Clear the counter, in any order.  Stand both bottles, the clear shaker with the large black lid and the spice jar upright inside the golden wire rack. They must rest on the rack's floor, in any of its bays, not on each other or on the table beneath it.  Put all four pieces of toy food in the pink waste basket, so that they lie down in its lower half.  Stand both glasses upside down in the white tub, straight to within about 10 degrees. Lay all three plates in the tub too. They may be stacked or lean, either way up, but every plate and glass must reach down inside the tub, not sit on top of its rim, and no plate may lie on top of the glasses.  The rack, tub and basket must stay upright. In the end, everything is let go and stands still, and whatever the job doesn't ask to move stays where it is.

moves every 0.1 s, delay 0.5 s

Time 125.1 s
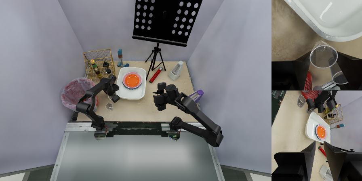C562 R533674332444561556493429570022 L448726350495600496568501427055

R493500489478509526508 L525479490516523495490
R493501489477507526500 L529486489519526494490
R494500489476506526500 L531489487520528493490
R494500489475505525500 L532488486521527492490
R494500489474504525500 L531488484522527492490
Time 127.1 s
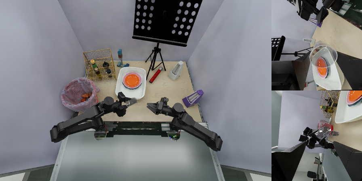C562 R519674310404504529507599512076 L493682319581536546482590461055

R480499496 L504497493504504496490
R460498492 L501500498
R464498493
R478499497
R490501499
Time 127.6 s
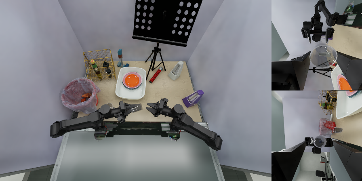C562 R519674310404500528501600502076 L501677307596503528498600497055

R497499500
R500500501499501500460
R500499500499500500460
R500499500500500500460
R500500500500500500460
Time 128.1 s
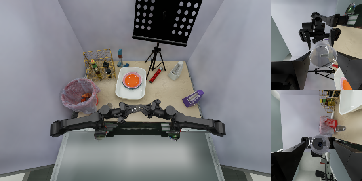C562 R506674307404501528501600503076 L502676305597499525501600501055

R500500500500500500460
R500500501500500500460
hold
hold
hold
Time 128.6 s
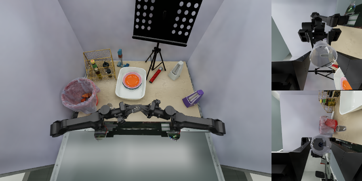C562 R506673307404501528501600503049 L502676305597499525501600501055

hold
hold
hold
hold
hold
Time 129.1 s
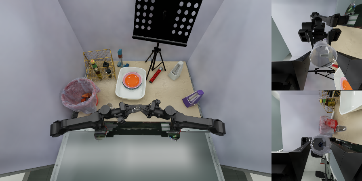C562 R506673307404501528501600503049 L502676305597499525501600501055

L500500500500500500528
L500500499500500500528
L500500500500500500526
L500500501500500500505
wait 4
R513500506502502496490 L483500498497498500500
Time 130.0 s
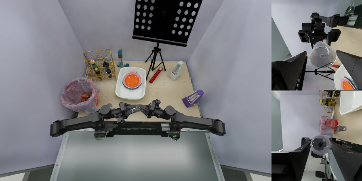C562 R506673307404500528501600503049 L502676305597499525501600501083

R525500512503503491490 L465499496495497499500
R521499519506506481490 L463497504486493499500
R511498522507508474490 L469496514478489498500
R498499529509508469490 L473490519471485495500
R489504535509507467490 L475491522469483494500
R477511539508504466490 L476490523469482492500
R468515541507502465490 L477491524469482490500
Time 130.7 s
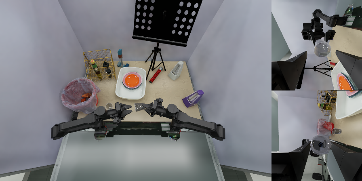C562 R511674311405509531511599505049 L493675304596500528502600495081

R465515542506500466490 L477491522470482489500
R465516543506500466490 L475491523471480488500
R463518544504498468490 L474491520472479486500
R461520545503497470490 L473491519473478485500
R460522546502496472490 L472491517475477484500
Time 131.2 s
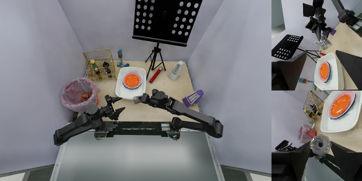C562 R508676324423548543558581513049 L482670313587508549517588455081

R459523545501495473490 L472491516477476484500
R464527539500496477490 L472492516478476482500
R470532533500496481490 L471491517479476481500
R482541521500498489490 L472492516480476479500
R491547511500499495490 L473492515481476478500
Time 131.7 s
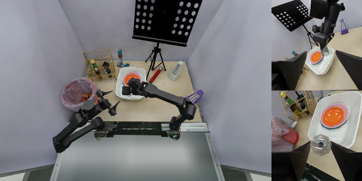C562 R487687348463581546593530522049 L468664325566522572558546433081

R496547505 L472491515483476478500
R497545502 L472491516484476477500
R499534501 L473492515486477476500
R500525501 L473491515487477475500
R500513500 L472491514488475474500
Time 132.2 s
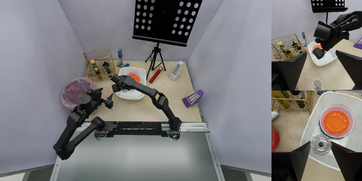C562 R474702363487589544596500529049 L455659333544533584588503453081

R499508500 L472491513490475474500
R499502501 L472492511492473475500
L471491508493472476500
L472491507494472476500
L471492507495471477500
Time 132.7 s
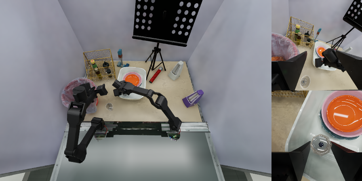C562 R473722364488589544596499529049 L440654342521543588591458499081

L472492507496472477500
L471491506497472476500
L473492506498474476500
L475493506499475478500
L481494505500482484500
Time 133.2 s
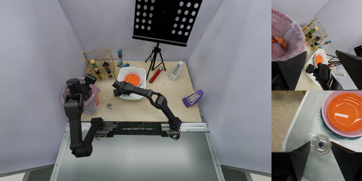C562 R473724365488589544596499529049 L423650348498551586549426545081

L488495503500488489500
R500500500500500500520 L494498501500495495500
R500499500500500500520
R500499500500500500519
hold
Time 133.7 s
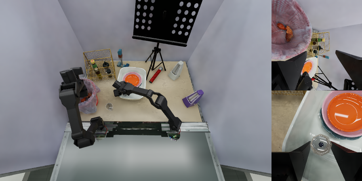C562 R473724365488589544596499528049 L409648351483560578497420560081

hold
hold
hold
hold
hold
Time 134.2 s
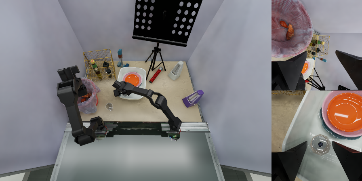C562 R473724365488589544596499528068 L406647351480561576483421559081

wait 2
R500479499
R500459497500498500500
R491457488500492500508
R484469477500486500508
R472487463500478500512
R466498453500472499507
R463502448500469499505
R463503446501468500500
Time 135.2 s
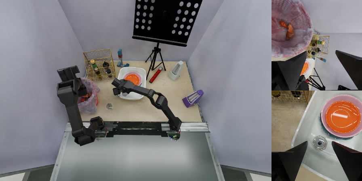C562 R473714364487589544595498530070 L406647351480561576483421559081

R466503448501470501500
R468504452501472501500
R477502464501479501500
R485501476501486501500
R494500489500494500500
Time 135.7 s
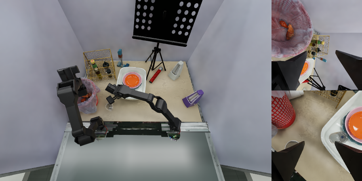C562 R459709346473589536577498564085 L406647351480561576483421559081

R498500496
hold
hold
hold
hold
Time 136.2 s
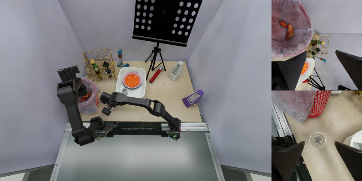C562 R446710325459588522544498590085 L406647351480561576483421559081

R496514502
R493529503
R492533502
R494529502
R495518501
R497513501
R499506500500499500460
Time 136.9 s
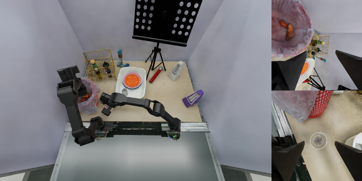C562 R445713325459588522543498590085 L406647351480561576483421559081

R499502499501499500460
R500501500500500500460
R500500501500500500460
R500500499500500500460
R500500499500500500460
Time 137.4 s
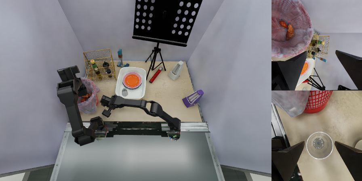C562 R443724326459589521543498590085 L406647351480561576483421559081

hold
hold
hold
hold
hold
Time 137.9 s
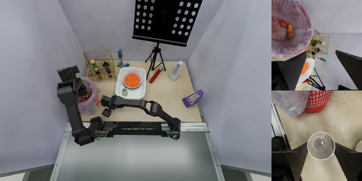C562 R443725326459588521543498590056 L406647351480561576483421559081

R504481500499502503490 L519506521504509500500
R509463500498505505490 L538511541508518501500
R518458501495511513490 L548514551510522501500
R525464501493517519490 L547513550510520500500
R532472501490520524490 L551515539509519499495
R536474500489521526490 L553515527509518499495
R539473499487520528490 L558515505510519499500
R542474499486519528490 L562515489511520498500
R544473497485517528490 L564515479510522497500
R545473496484516529490 L565515477510522497500
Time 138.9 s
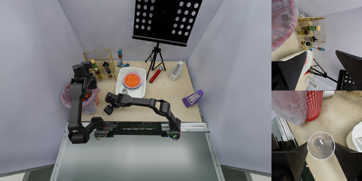C562 R451710326446581524557515581056 L425652372504550587500413550080

R545473497484515529490 L564515475509522496500
R545473496484514530490 L565516474509522495500
R547473495484512530490 L552515467509520494500
R548472494483510530490 L542515459508519494500
R546473495484508529490 L524515447507518494500
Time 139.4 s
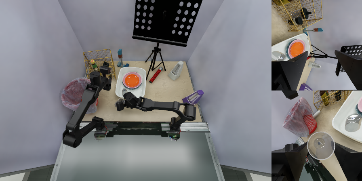C562 R470696325422555532562560551056 L457660371537534587512406532077

R544474494485506529490 L512516438507519493500
R532480495489504522490 L504516436507519493500
R522486497492503515490 L502515437506520493500
R511493499497502507490 L501511452504516495500
R504497500499501503490 L500509468502511497500
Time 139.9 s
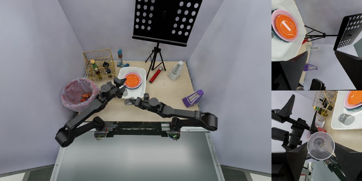C562 R493681323411520540529594517056 L483667354568516572511401512077

L521502486501505498500
L542500496
L537498501
L522499501
L509500501
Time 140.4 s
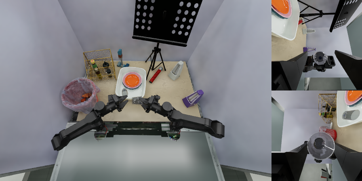C562 R505674321410501544502600502056 L486673326588501548501400500077

L503500500
L500500501500500500460
L501501500500500500460
L500501500500500500460
L500500500500500500460
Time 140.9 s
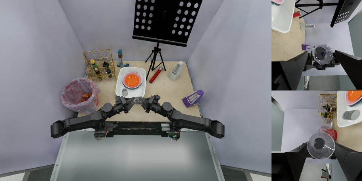C562 R505673321410500545501600502056 L500673324589500546500400499077

L500500500500500500460
L500500500500500500460
hold
hold
hold
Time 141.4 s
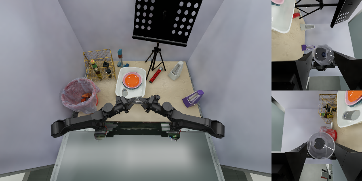C562 R505673321411500545501600502056 L500674324589500546501400499048

hold
R500500500500500500527
R500501500500500500527
R500500500500500500526
R500500500500500500505
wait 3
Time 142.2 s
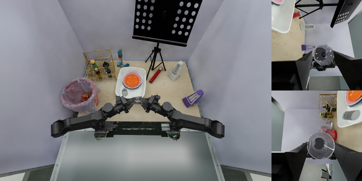C562 R505673321411500545501600502056 L500674324589500546501400499048

hold
R514500494502500498500 L489502504502499505490
R527501488504500495500 L478505508503499510490
R527501493509502489500 L485508517507497519490
R520501500513503483500 L498511523510497526490
R515498508518503478500 L506511528511498530490
R511497512520502475500 L509514530510499532490
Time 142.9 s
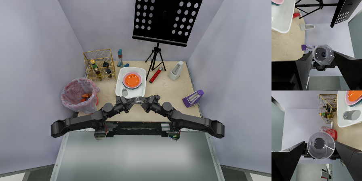C562 R506673321411500545501600502082 L499674324589501546501400499048

R510498512521500474500 L509514530509501533490
R510499511520499473500 L508514530508503533490
R511499512519498473500 L507514531507504534490
R512498511518497473500 L506515531506505534490
R513498512517496472500 L505513530505507533490
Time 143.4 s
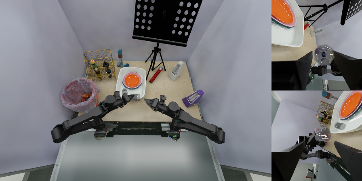C562 R517673320414514549528593522082 L497679334581529551541409487048

R512499511516496472500 L504514530503508532490
R513499511515495473500 L504514529501510531490
R514499509514493472500 L503515529499512531490
R514500509511492473500 L501520525498511526490
R513498507510491476500 L501525520498509522490
